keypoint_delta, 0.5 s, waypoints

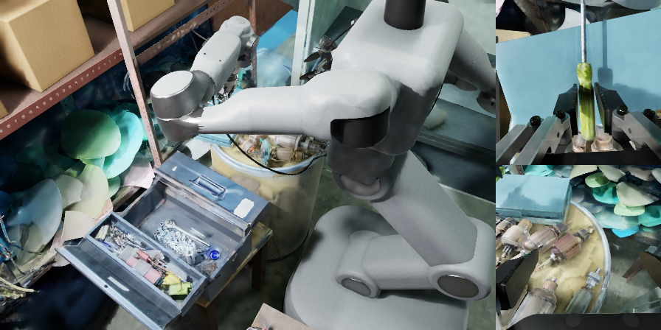R 190 792 1133, -79 58 19, 23 -2 97, 100. L -77 834 989, -14 98 17, 46 -9 88, 17. Camera 1109, 0 75 66, 100 0 0

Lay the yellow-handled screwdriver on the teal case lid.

L501518509491502484507499515
